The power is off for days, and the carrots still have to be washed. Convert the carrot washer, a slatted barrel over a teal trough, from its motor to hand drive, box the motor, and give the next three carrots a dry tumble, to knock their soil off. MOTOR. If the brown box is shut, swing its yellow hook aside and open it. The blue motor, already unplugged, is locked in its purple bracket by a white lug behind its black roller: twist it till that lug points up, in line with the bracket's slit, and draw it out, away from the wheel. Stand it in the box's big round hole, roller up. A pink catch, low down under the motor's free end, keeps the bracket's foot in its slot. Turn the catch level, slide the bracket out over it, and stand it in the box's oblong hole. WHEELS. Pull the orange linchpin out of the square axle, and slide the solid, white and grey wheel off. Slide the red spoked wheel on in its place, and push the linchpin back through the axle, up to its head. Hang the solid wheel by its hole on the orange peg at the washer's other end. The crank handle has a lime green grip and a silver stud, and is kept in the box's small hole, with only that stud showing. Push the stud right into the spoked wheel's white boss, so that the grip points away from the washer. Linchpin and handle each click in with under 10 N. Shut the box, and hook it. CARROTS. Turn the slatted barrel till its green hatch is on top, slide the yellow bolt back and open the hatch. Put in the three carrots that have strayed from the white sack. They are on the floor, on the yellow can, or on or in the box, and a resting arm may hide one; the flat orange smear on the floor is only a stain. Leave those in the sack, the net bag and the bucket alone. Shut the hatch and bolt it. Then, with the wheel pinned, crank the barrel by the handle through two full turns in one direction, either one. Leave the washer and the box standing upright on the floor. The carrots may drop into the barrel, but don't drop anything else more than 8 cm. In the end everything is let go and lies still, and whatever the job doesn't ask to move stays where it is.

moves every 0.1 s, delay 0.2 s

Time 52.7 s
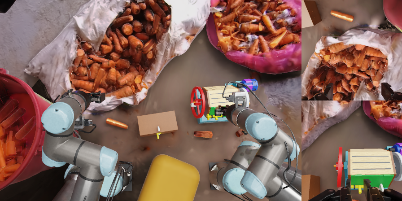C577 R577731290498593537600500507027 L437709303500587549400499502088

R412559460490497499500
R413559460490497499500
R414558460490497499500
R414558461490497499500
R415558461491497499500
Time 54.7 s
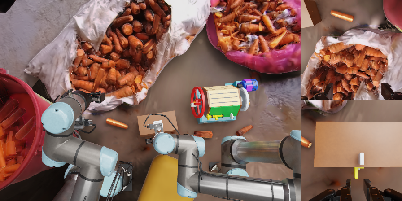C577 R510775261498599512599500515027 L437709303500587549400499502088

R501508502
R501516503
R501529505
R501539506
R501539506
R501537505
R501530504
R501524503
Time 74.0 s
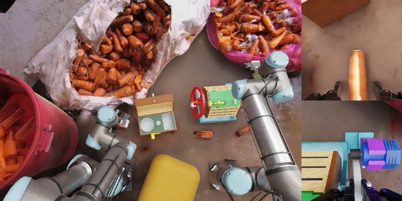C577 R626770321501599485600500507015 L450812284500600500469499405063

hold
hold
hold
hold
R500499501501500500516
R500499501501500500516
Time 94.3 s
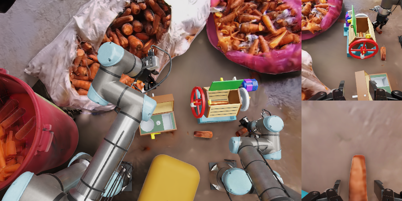C577 R636812274500600500548500412063 L507716319550586504508500400049

hold
R500500499500500500460
R500501499500500500468
R500501499500500500469
R500501499500500500469
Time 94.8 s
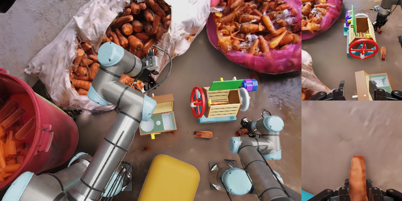C577 R636811274500600500548500412032 L507716319550587504508500400049

R500489500
R499477500
R490454498502503500490
R481433496504505500490
R466417493507509501490
R455407490509511501490
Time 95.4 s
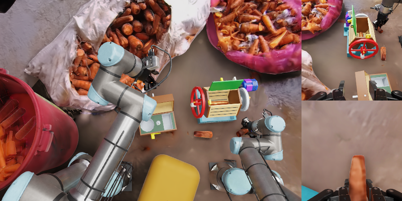C577 R636807274500600500547500412032 L507716319550587504508500400049

R446404497511514502490
R441403504512515502490
R440408521512516503490
R440413535512517504490
R443422552512517504490
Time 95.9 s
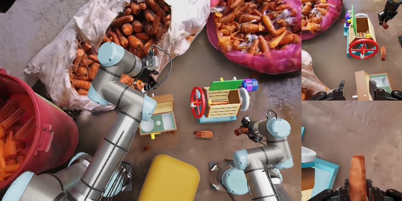C577 R622780273500600509536509407032 L507716319550587504508500400049

R445429565512516504490
R448436576512516504490
R449441582512515504490
R455462579510513504490
R461483574509511504490
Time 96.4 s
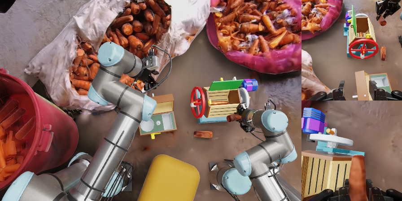C577 R604755291498597523518523404032 L507716319550587504508500400049

R472506556506508503490
R482522540504505502490
R490527525503503501490
R495529514
R498522508
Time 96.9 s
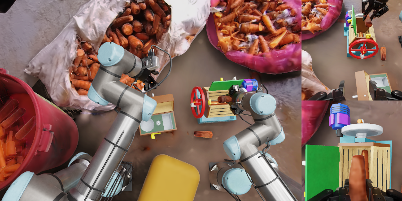C577 R595753308498595530508530405032 L507716319550587504508500400049

R499514504
R500508502
R500504501
hold
hold
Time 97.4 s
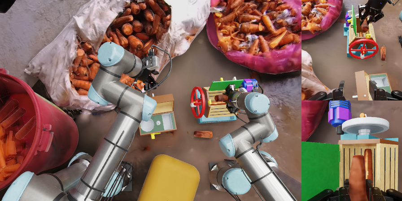C577 R594759311498595531507531405032 L507716319550587504508500400049

hold
hold
hold
R500500500500500500517
R500500500500500500517
R500499500500500500517
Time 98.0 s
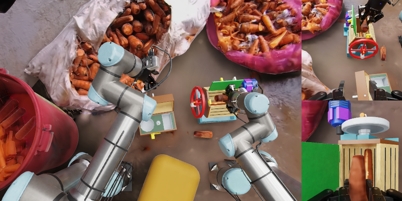C577 R594759311498595531507531405032 L507716319550587504508500400049

R500499500500500500517
R500491497500500500512
R500483495
R500468491
R501457487
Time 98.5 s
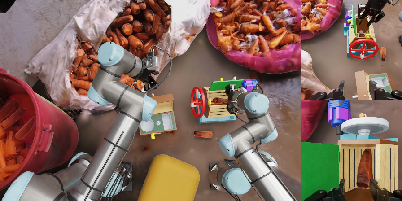C577 R594759311498595531507531405049 L507716319550587504508500400049

R495462473497501500500
R489470459495501500500
R479498444491503500500
R472523433488503500500
R469548431486504500500
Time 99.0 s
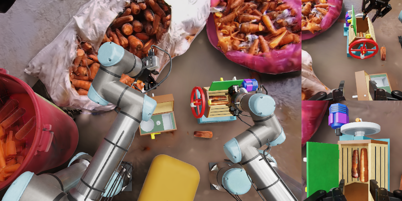C577 R593749305498596529507529405049 L507716319550587504508500400049

R468566431485505500500
R470578435484505500500
R472585439484505499500
R476582446485505499500
R479578452487504499500
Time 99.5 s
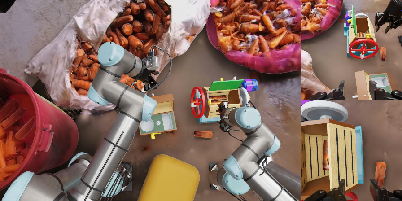C577 R584763285499599515502515401049 L507716319550587504508500400049

R483565461489503499500
R486554468491503500500
R491536478494502500500
R494523486496501500500
R497512493
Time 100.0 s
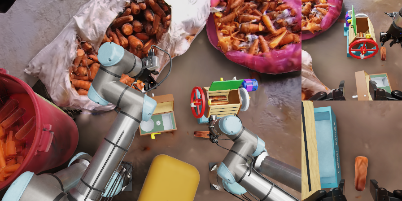C577 R578785272500600502498502400049 L507716319550587504508500400049

R499506496
R500503498
R500502499
hold
hold
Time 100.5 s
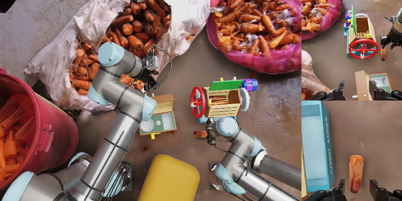C577 R577789269500600500498500400049 L507716319550587504508500400049

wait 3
R499509499502502500507
R498518498504503500507
R497533498505504500507
R497545498506504501507
R498551500504503501500
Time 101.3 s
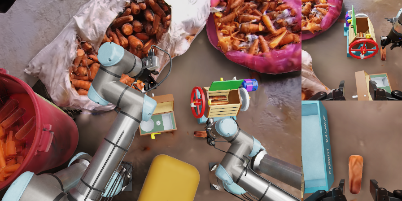C577 R576791269500600501497501400052 L507716319550587504508500400049

R499555501503502500500
R500546501
R501538501
R501527501
R501519501
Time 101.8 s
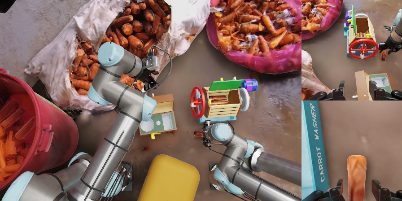C577 R575806269500600505494505400056 L507716319550587504508500400049

R500512501
R500507501
R500504500
hold
hold
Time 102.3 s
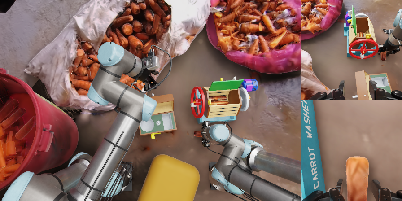C577 R576811269500600505494505400056 L507716319550587504508500400049

hold
hold
hold
R500499501500500500460
R500500500500500501460
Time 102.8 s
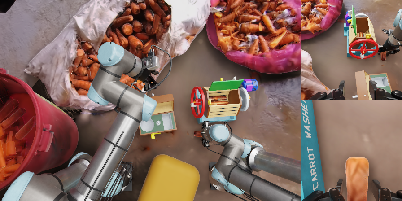C577 R576812269500600505494505400056 L507716319550587504508500400049

R500500500500500501460
R500499500
R500500500500500500461
R500500500500500500465
R500500500500500500465
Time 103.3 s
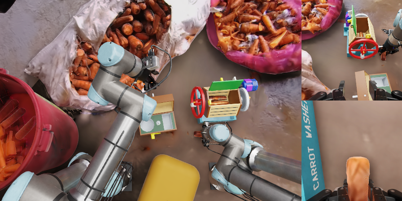C577 R576812269500600505494505400036 L507716319550587504508500400049

R500500500500500500465
R500489499
R500478497
R504455496501500500490
R507435495502499500490
R515416495505498500490
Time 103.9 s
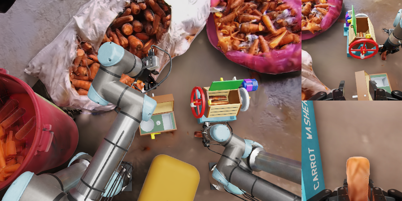C577 R576810268500600505494505400036 L507716319550587504508500400049

R522403495507496500490
R528398504509495500490
R532396514510495500490
R533403533511494500490
R532410549511494500490
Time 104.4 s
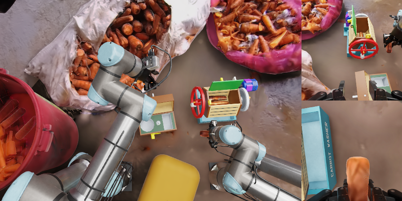C577 R580786268500599510496510401036 L507716319550587504508500400049

R530421566511494500490
R527430577511495500490
R525438586511495500490
R524444591511495500490
R521467585509496499490
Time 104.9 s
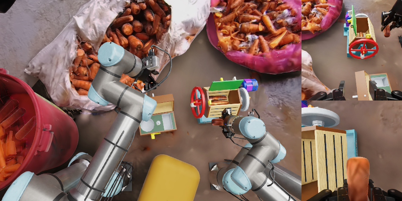C577 R589760283498598521502521402036 L507716319550587504508500400049

R518488577508496499490
R512510557505498500490
R508525540504498500490
R504529525
R502530514
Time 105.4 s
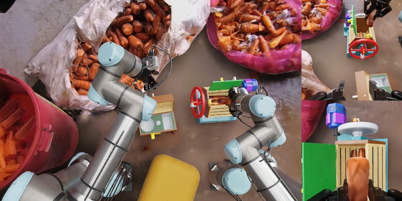C577 R594751306498595530506530405036 L507716319550587504508500400049

R501522508
R500514504
R500507502
R500504501
hold
